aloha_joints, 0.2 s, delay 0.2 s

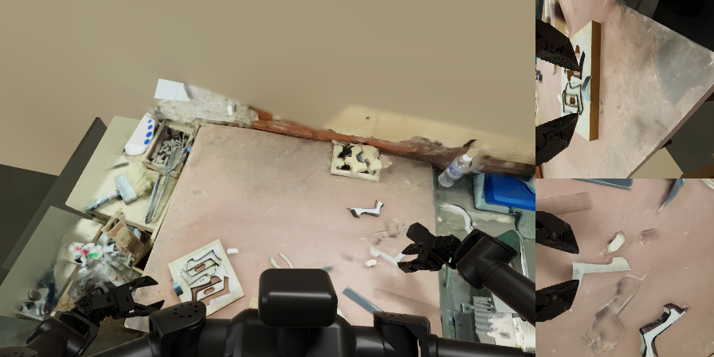R joints -21 -118 46 -127 -58 22 33, 301 -404 73, 17 29 -94, 86 -52 -1, 39. L joints -45 129 -104 -114 -136 35 37, 158 419 64, 37 -59 -71, 84 54 0, 62. Camera -22 36 1176, 49 3 -87, 4 -100 -1
[-0.784, 2.244, -1.822, -1.990, -2.370, 0.616, 0.642, 0.65, -0.365, -2.053, 0.798, -2.215, -1.016, 0.377, 0.582, 0.42]

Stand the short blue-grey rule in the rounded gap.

[-0.788, 2.234, -1.831, -1.978, -2.385, 0.642, 0.649, 0.67, -0.365, -2.053, 0.798, -2.215, -1.016, 0.377, 0.582, 0.42]
